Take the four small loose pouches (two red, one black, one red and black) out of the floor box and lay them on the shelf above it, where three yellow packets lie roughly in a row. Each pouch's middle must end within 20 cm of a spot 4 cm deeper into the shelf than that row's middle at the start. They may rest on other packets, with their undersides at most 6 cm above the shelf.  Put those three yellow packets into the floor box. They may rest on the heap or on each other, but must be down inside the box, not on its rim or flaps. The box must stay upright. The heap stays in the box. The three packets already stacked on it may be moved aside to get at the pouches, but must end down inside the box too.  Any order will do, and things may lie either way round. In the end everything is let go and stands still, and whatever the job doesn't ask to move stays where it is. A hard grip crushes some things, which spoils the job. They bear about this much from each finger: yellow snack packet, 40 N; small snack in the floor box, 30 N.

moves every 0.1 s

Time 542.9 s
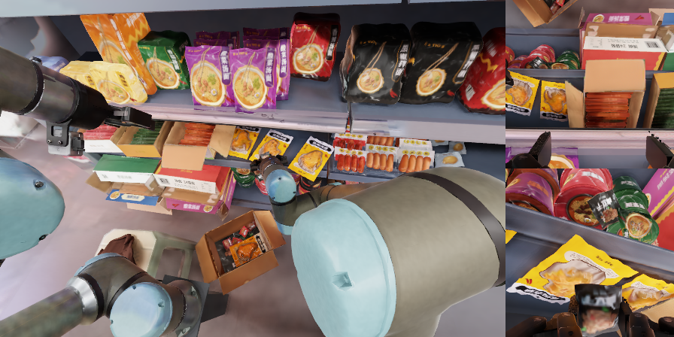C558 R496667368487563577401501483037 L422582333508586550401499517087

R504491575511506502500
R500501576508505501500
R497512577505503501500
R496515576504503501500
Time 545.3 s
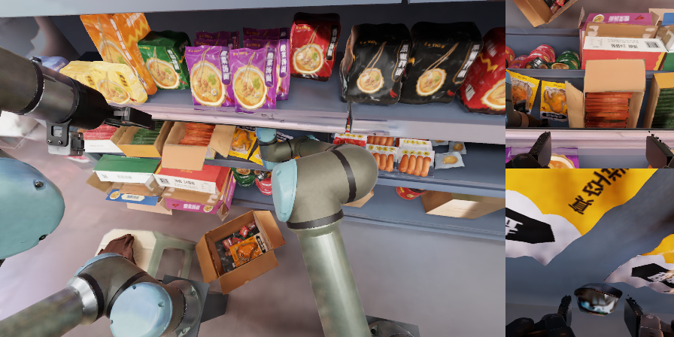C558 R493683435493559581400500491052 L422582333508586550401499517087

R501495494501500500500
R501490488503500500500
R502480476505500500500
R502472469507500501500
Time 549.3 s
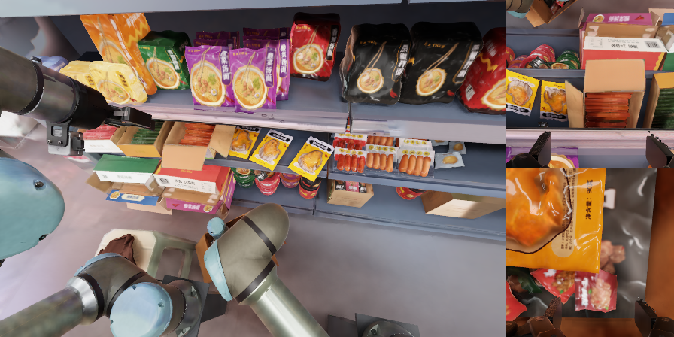C558 R435787309493600502411495455070 L422582333508586550401499517087

hold
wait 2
R499506500
R499512500
R498522500
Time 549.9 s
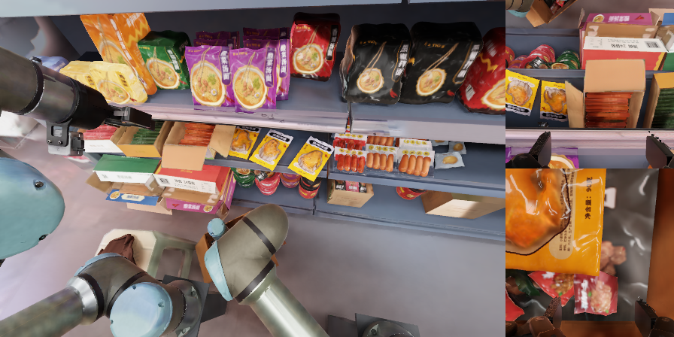C558 R435789309493600502411495455070 L422582333508586550401499517087

R499527499
R498528500
R499524500
R499518500
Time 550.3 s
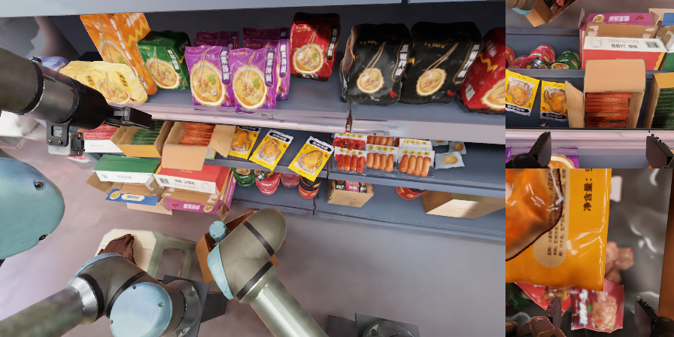C558 R435798309493600502411495455070 L422582333508586550401499517087

R500515499
R500509499
R500505500
hold
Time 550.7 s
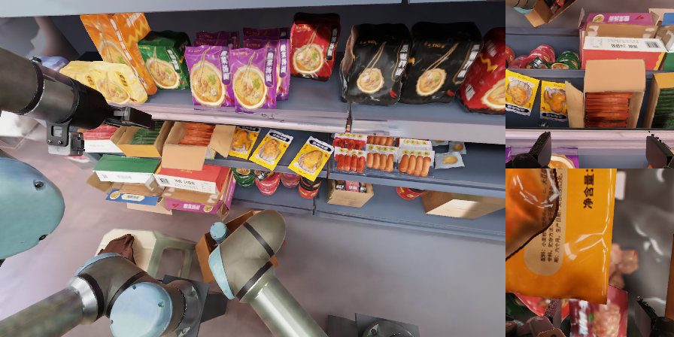C558 R435801309493600502411495455070 L422582333508586550401499517087

hold
R500501500500500500478
R500502500500500500478
R500502500500500500479
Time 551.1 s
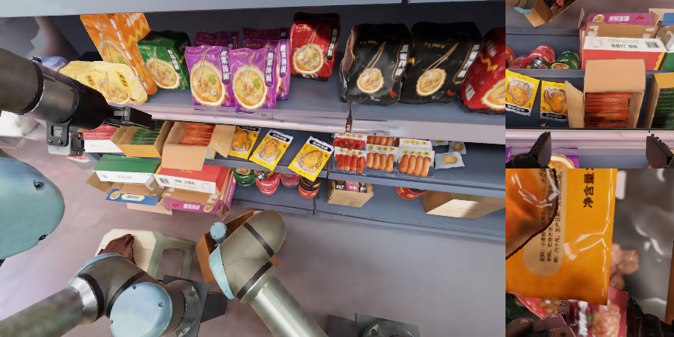C558 R435802309493600502411495455051 L422582333508586550401499517087

hold
R500495500
R501489500
R501475500
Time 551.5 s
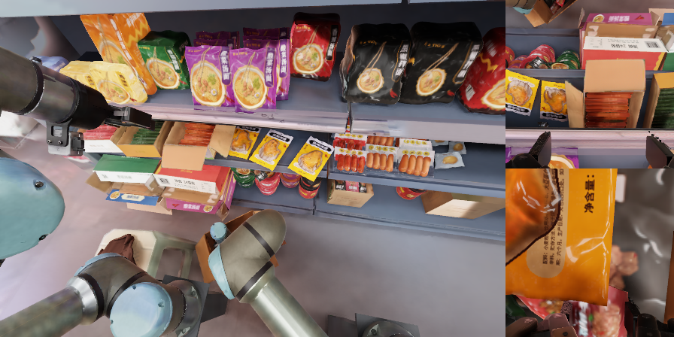C558 R435800308493600502411495455048 L422582333508586550401499517087

R500465501
R501458502
R501459502
R501467502
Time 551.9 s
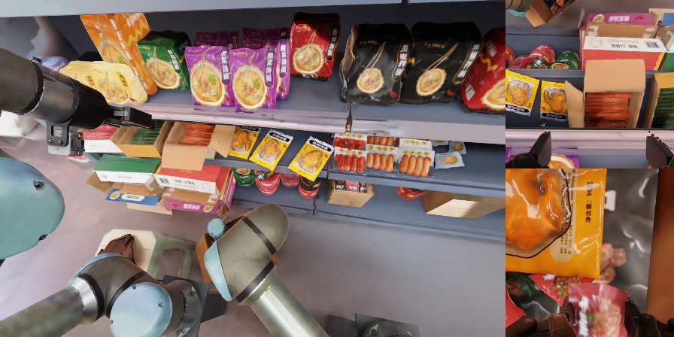C558 R436787308493600502411495455048 L422582333508586550401499517087

R500475502
R500487501
R499493501
R499498501
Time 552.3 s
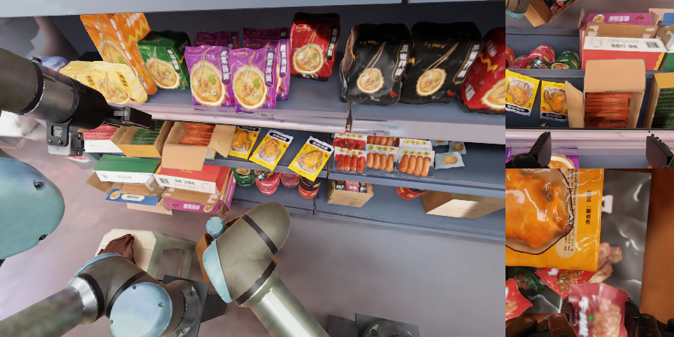C558 R436782308493600502411495455048 L422582333508586550401499517087

R499499501
R499499501
R499499501
R499499501
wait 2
R501491500
R502483500
R506463499
R508450499
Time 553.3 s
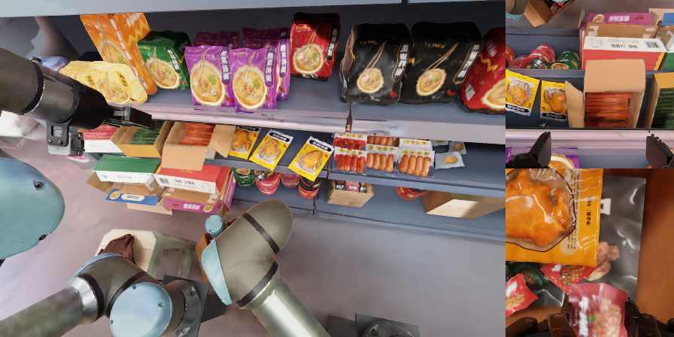C558 R437774308493600502411495455048 L422582333508586550401499517087

R512434498
R513429499
R520426503503501501500
R525429508505502501500
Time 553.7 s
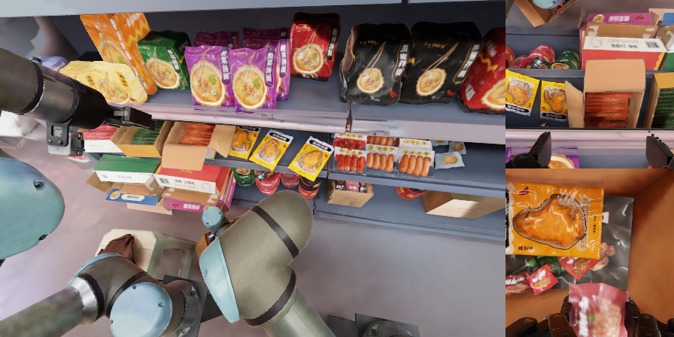C558 R442749309492600504411495455048 L422582333508586550401499517087

R536435515509503502500
R541439521511504503500
R547444524513504504500
R548445525514504504500
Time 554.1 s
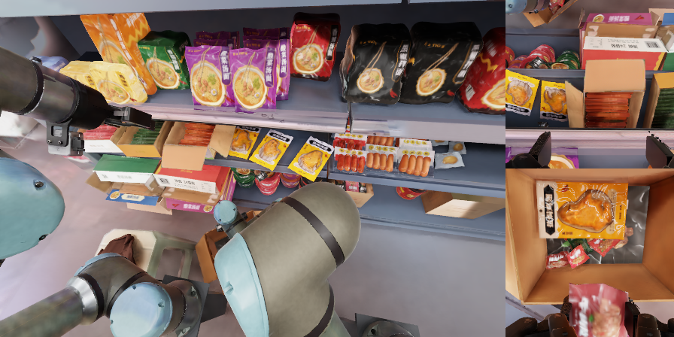C558 R457727316489598518409497459049 L422582333508586550401499517087

R549445526514504504500
R549445526514505504500
R549445526514505504500
R548446525514504504500
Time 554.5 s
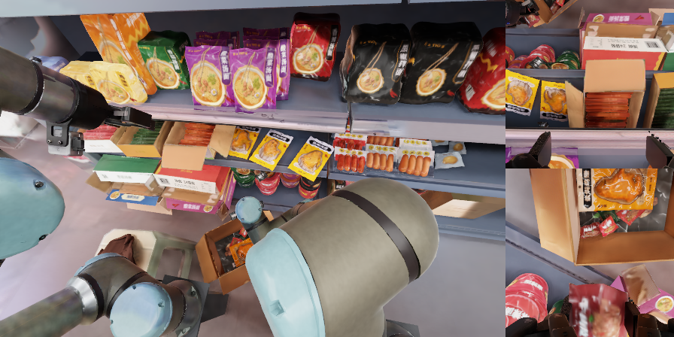C558 R474707326486592536407499464049 L422582333508586550401499517087

R548446525514504504500
R549446526513504504500
R548448531514505504500
R548450535515506504500
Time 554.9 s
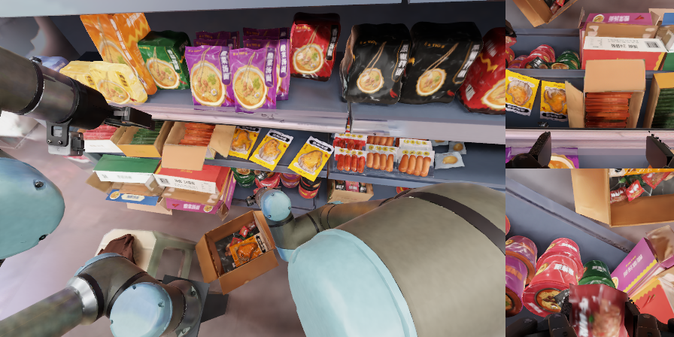C558 R491687336483584552405500469049 L422582333508586550401499517087

R545455543517507504500
R544458548517508504500
R541462553517509504500
R541465555517509504500
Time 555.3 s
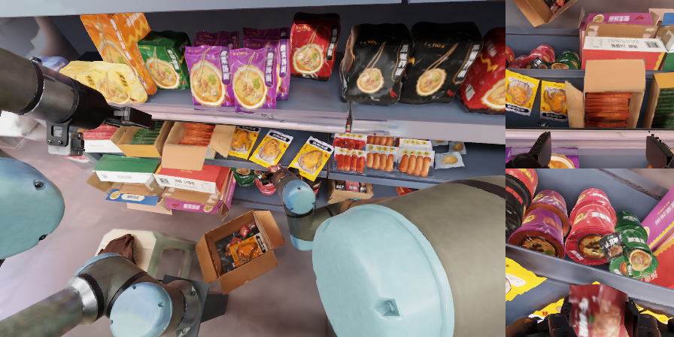C558 R507672354485570570402501479049 L422582333508586550401499517087

R534473561516508504500
R528481566514507503500
R514495571510505502500
R507504573507504501500
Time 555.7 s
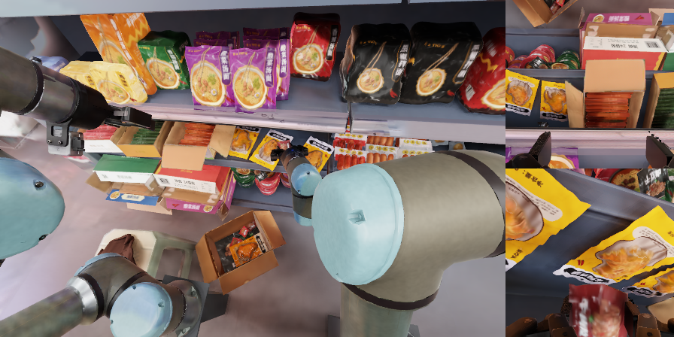C558 R515665378489556582401500487049 L422582333508586550401499517087

R498513575504503501500
R497515575503503501500
R495518572502503500500
R496518568502502500500
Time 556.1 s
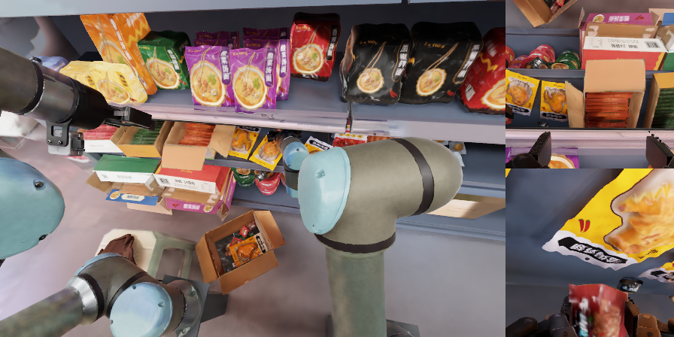C558 R514670405492552585400500490049 L422582333508586550401499517087

R497518554
R497517542
R498518530498501500500
R498518527497501500500
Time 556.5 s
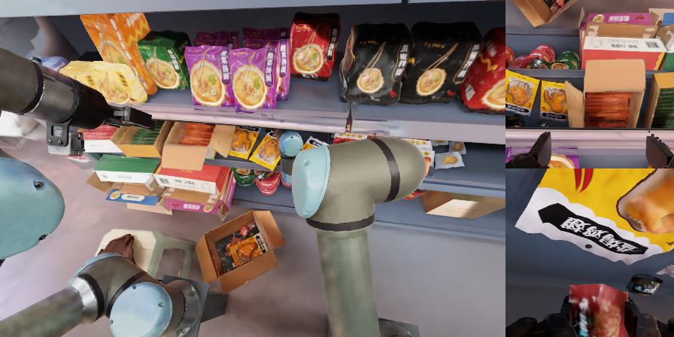C558 R512675420492552585400500491049 L422582333508586550401499517087

R499521523495501500500
R498523522494500499500
R499522518494500499500
R499518515495500499500
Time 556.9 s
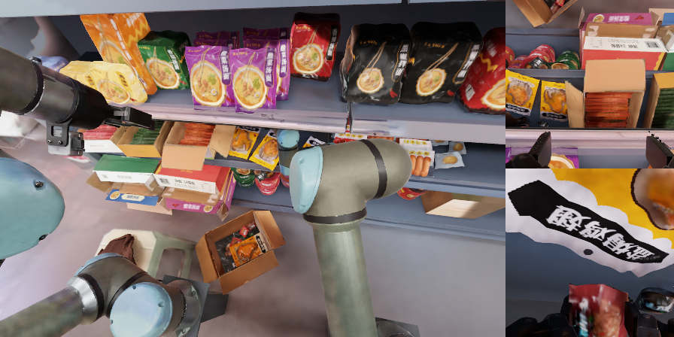C558 R512681428493558581400500491049 L422582333508586550401499517087

R500512507
R500507503
R501504499
R501504499
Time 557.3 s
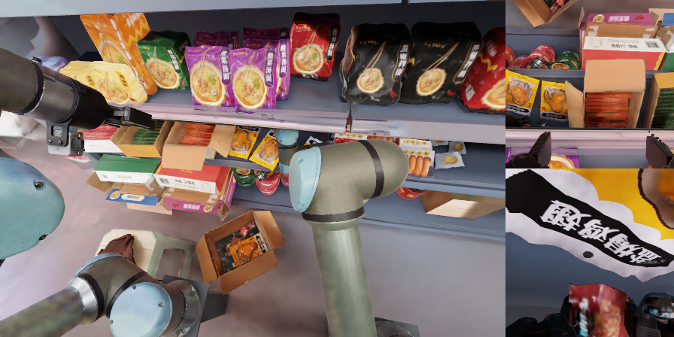C558 R512683429493559580400500491049 L422582333508586550401499517087

R501504500500500500515
R501504501500500500515
R500503501500500500515
hold
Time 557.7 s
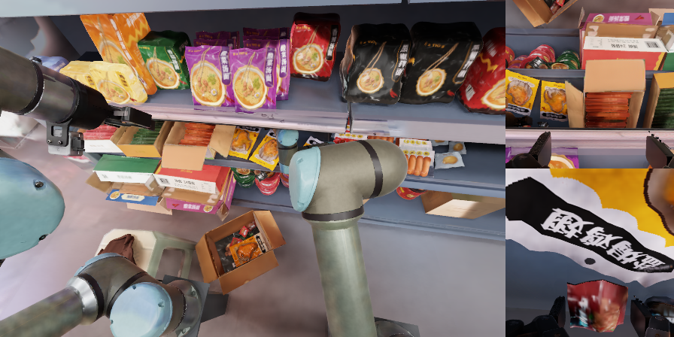C558 R512684429493559580400500491064 L422582333508586550401499517087

hold
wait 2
R500494494502500500500
R501488488503500501500
R502478476506500501500
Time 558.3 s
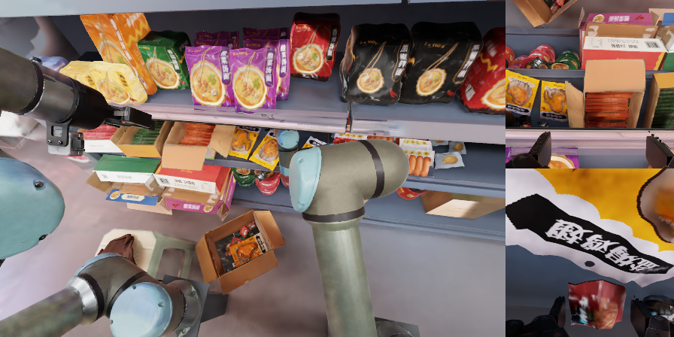C558 R512682426493557582400500491064 L422582333508586550401499517087

R502470470507500501500
R503471460506500500500
R503474456503499500500
R504479443
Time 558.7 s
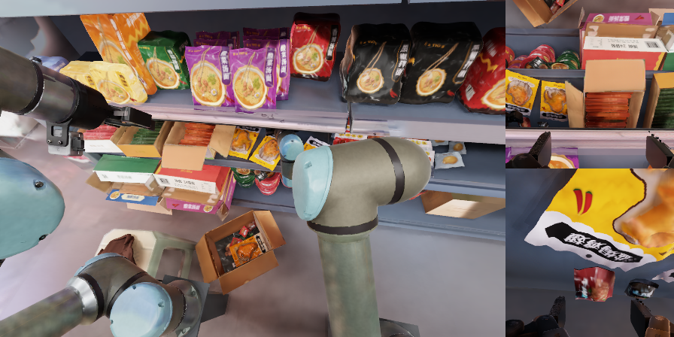C558 R513673412492553585400500491064 L422582333508586550401499517087

R505480434499498500500
R506482426498498500500
R505482425497497500500
R503486424496497500500
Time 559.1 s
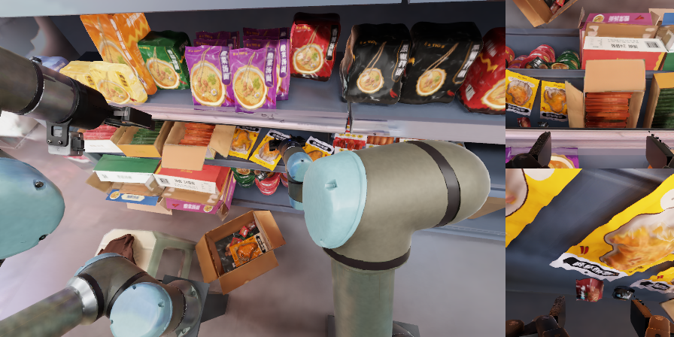C558 R515668386490555583401500488064 L422582333508586550401499517087

R500488424495497499500
R489501428491495498500
R479511431488494497500
R468525436485492497500
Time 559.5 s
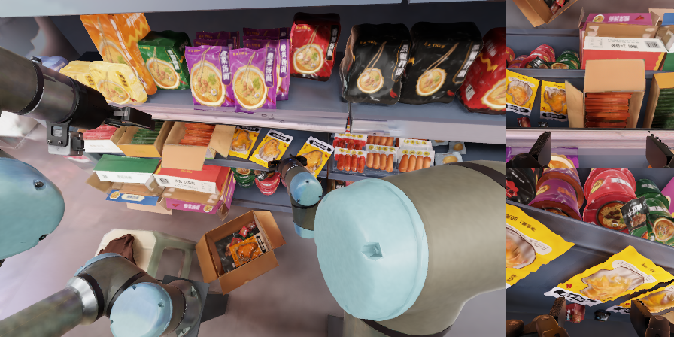C558 R511669360487565575402501482064 L422582333508586550401499517087

R463531440484492496500
R459538445483493497500
R458540448484495497500
R459546454487502499488
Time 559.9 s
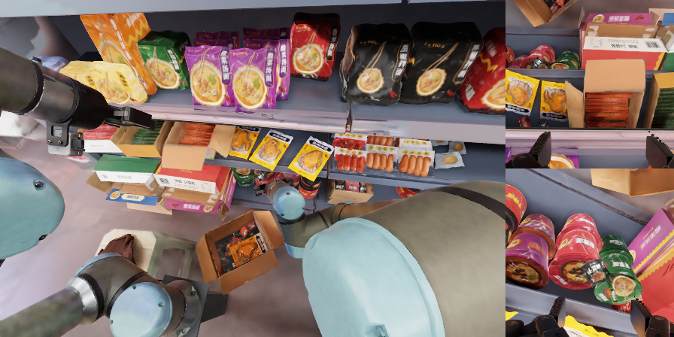C558 R496683340485579559403500474064 L422582333508586550401499517087

R459552460489508500488
R459558468492515501489
R460560473494518501500
R461562475495520501500
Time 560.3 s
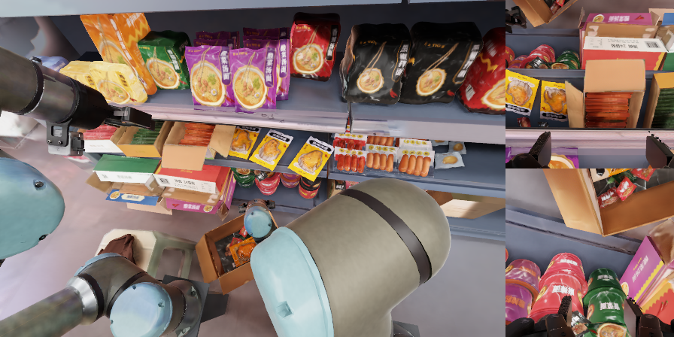C558 R482704328494585552400498492052 L422582333508586550401499517087

R461561475495520501500
R460561475495520502500
R460561474495520502500
R461563475495520502500
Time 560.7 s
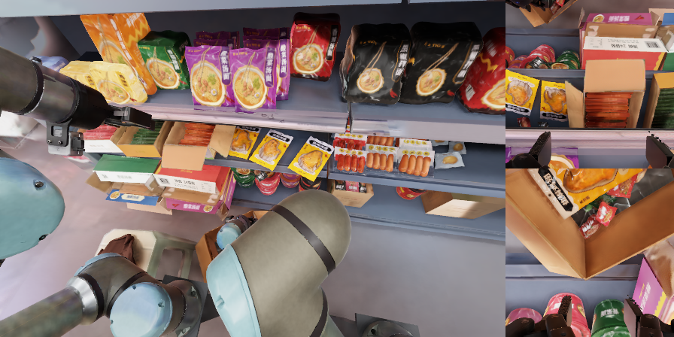C558 R468726319505588547402496517052 L422582333508586550401499517087

R462563476495520501500
R469568484496517501500
R475571491497514501500
R488576503498508500500
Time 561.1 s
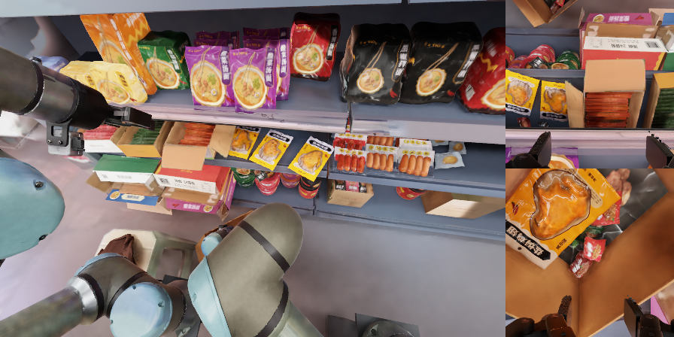C558 R457750314513590541407496537052 L422582333508586550401499517087

R494575510499504500500
R502570514
R502564514
R502547510
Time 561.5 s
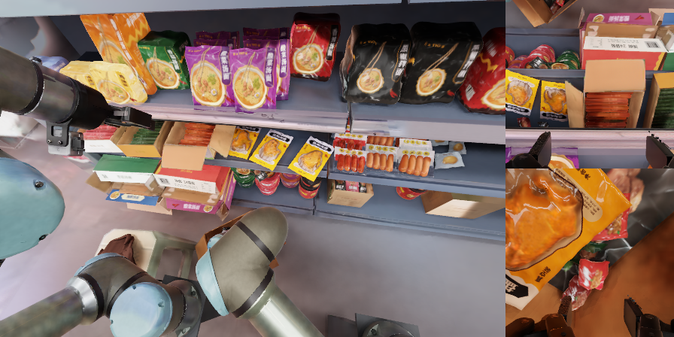C558 R456775319514591540408496539052 L422582333508586550401499517087

R501534508
R501515503
R500506502
hold
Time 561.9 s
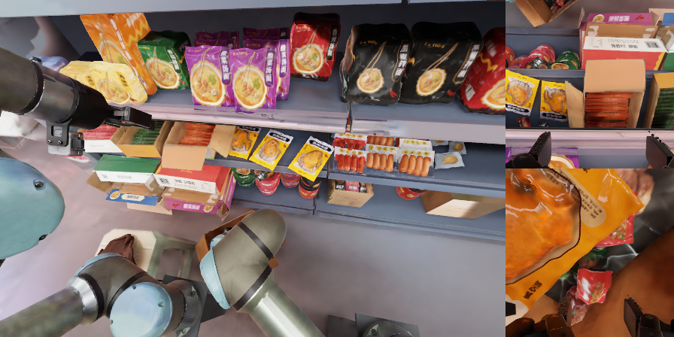C558 R457781320514591540408496539052 L422582333508586550401499517087

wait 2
R500505502
R500511503
R501522504
R502527504
R502527505
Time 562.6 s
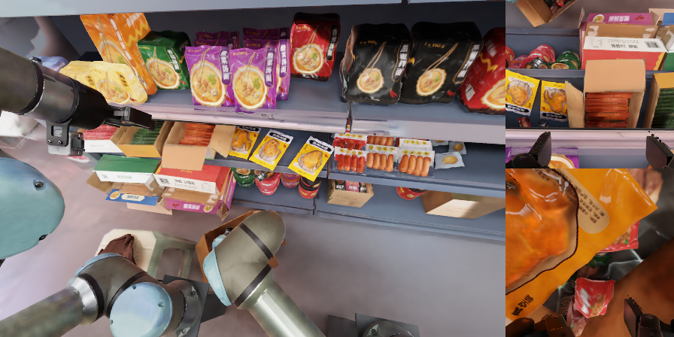C558 R457788321513591540408496539052 L422582333508586550401499517087

R501524504
R501518503
R501515502
R501508502
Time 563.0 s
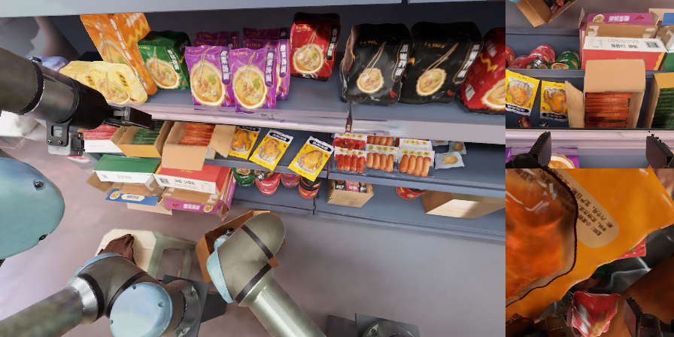C558 R457794323513591540408496539052 L422582333508586550401499517087

R501505501
hold
hold
R500502500500500500487
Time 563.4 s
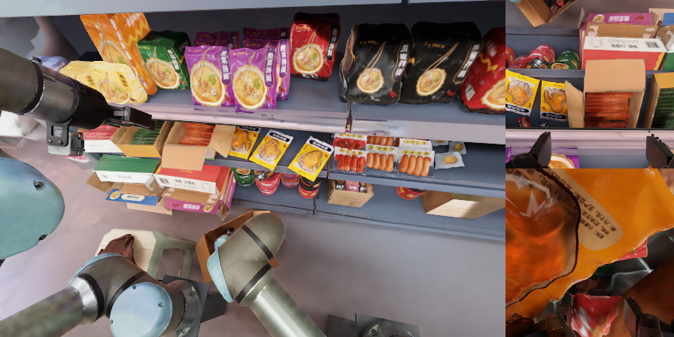C558 R457795323513591540408496539052 L422582333508586550401499517087

R500503500500500500487
R500503500500500500488
hold
R500495498
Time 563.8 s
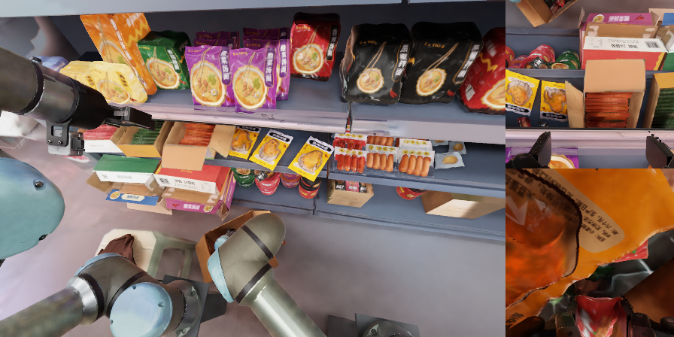C558 R457796323513591540408496539039 L422582333508586550401499517087

R500488497
R499475496
R498465496
R497460494
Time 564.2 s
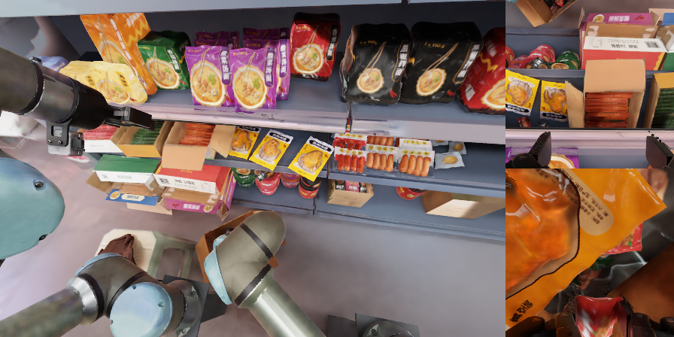C558 R457787321514591540408497539039 L422582333508586550401499517087

R498460494
R497468495
R498475497
R498488499
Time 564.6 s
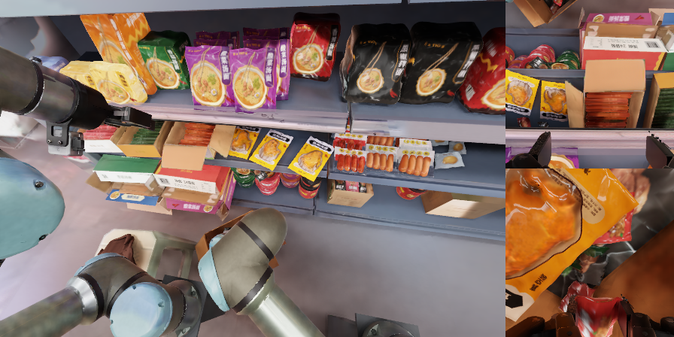C558 R457777319514591540408497539039 L422582333508586550401499517087

R499494500
hold
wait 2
R499491499
R499483497
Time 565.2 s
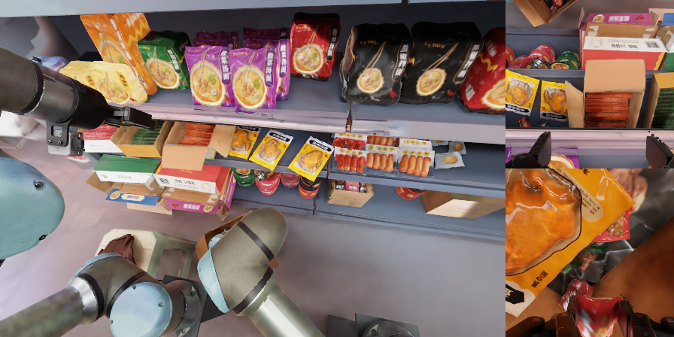C558 R457775319514591540408496539039 L422582333508586550401499517087

R499464492
R498452488
R500436487500499500500
R502430488501498500500
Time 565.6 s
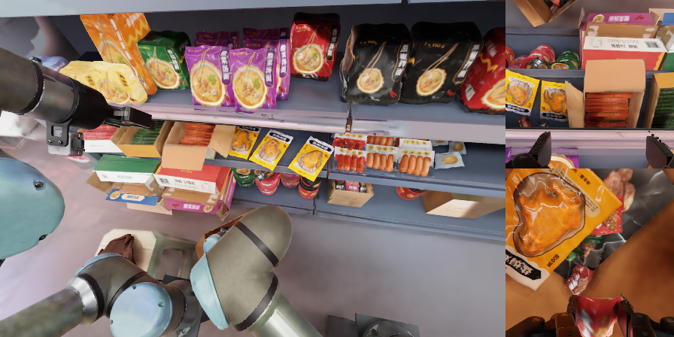C558 R456757315513591540408496539039 L422582333508586550401499517087

R513427496502493500500
R520429503503489499500
R532434514504484499500
R537438519504483499500
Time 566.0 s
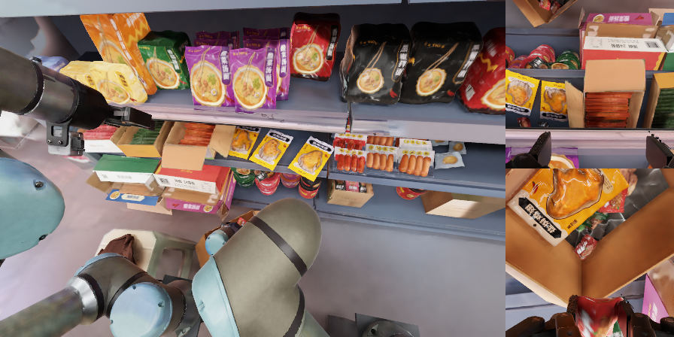C558 R464732317508589545403496525039 L422582333508586550401499517087

R542441523504481499500
R541441523504481499500
R541441523505480499500
R541441523505481499500
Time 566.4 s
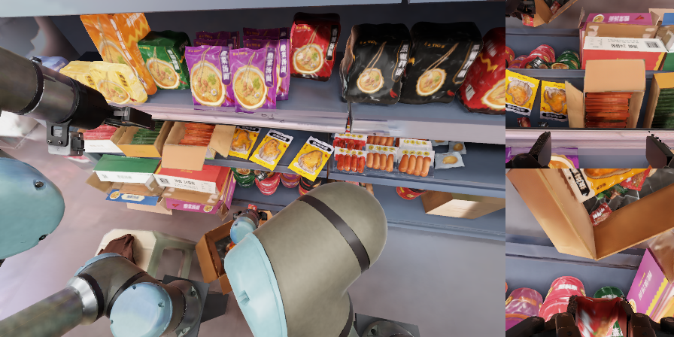C558 R479711325497586551400497501039 L422582333508586550401499517087

R541441523505481498500
R541440524505481499500
R544443524507483499500
R547446526508486500500
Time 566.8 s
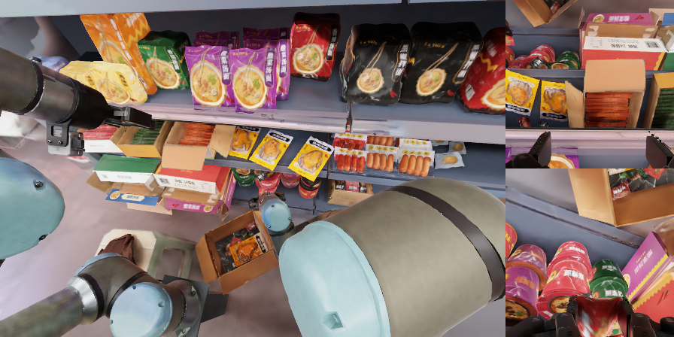C558 R494690333487583555402499478039 L422582333508586550401499517087

R551453528510493500500
R554456530512498501500
R558462531515504502500
R560464532516507503500
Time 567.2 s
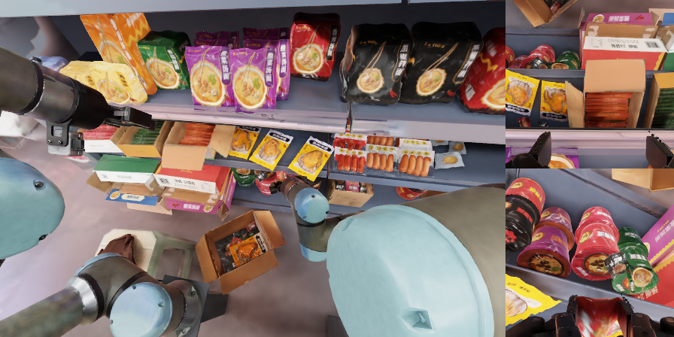C558 R514675344485572567403501476039 L422582333508586550401499517087

R557470535515508504500
R553473536514507504500
R540483543512506503500
R529489550510505502500
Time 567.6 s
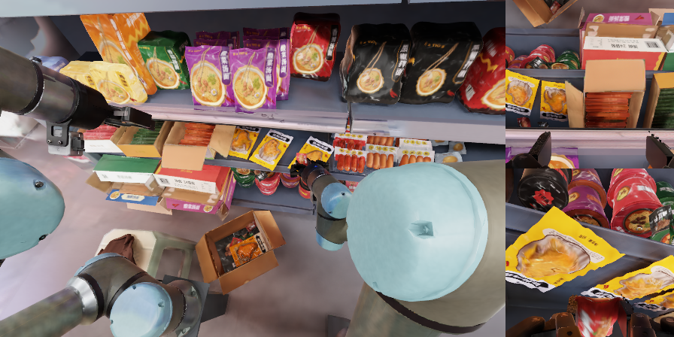C558 R531666359488559580401500485039 L422582333508586550401499517087

R512502562507504501500
R504508567505503500500
R497514572504503500500
R495515573503502500500
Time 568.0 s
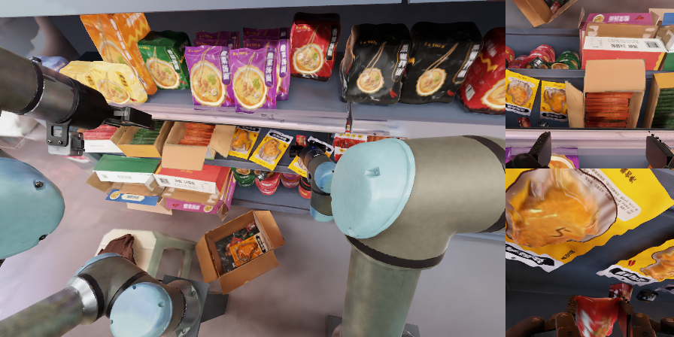C558 R533668383491554584401500489039 L422582333508586550401499517087

R494516569502502501500
R495516564502502501500
R496516548500501500500
R497516537
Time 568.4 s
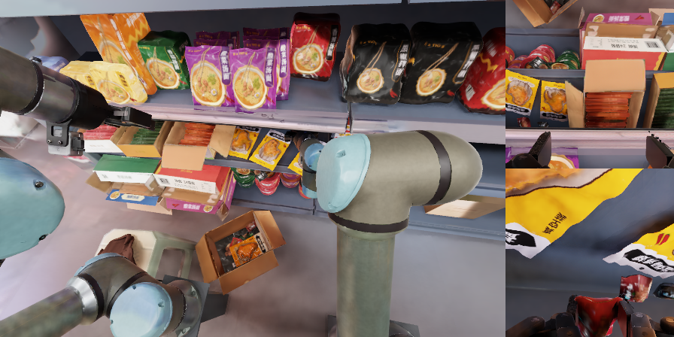C558 R531673404493552585400500491039 L422582333508586550401499517087

R497517527497500500500
R498518525497501500500
R498520523496501500500
R498522521495500499500
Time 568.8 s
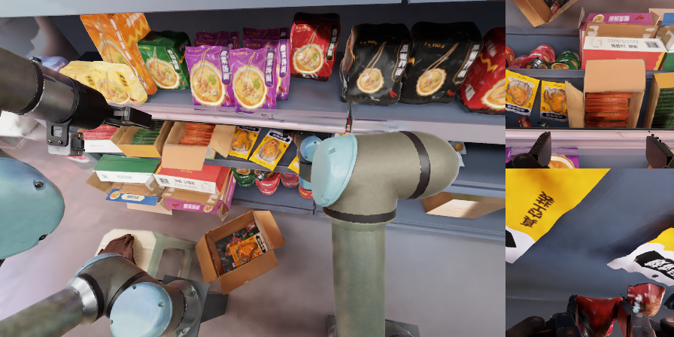C558 R530679413493555583400500492039 L422582333508586550401499517087

R499520517495500500500
R499517513495500500500
R499510507
R500506504
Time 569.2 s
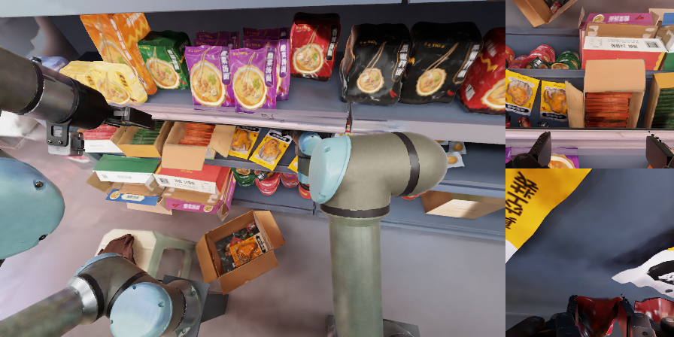C558 R530684418493559580400500492039 L422582333508586550401499517087

R500502500
hold
R500502501500500500515
R500503501500500500515
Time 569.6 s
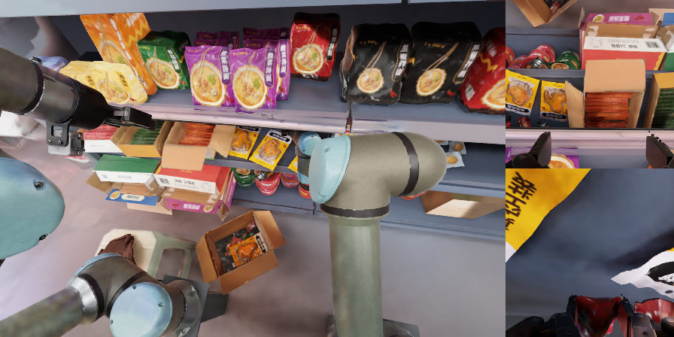C558 R530684418493559580400500492047 L422582333508586550401499517087

R500503501500500500514
hold
hold
hold
R501494495502500500500
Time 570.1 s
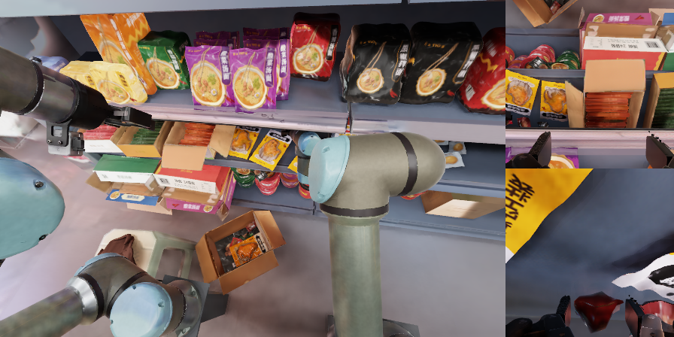C558 R530685418493559580400500492054 L422582333508586550401499517087

R501488489503500500500
R502477477506500500500
R502470470507500500500
R503470461506499500500
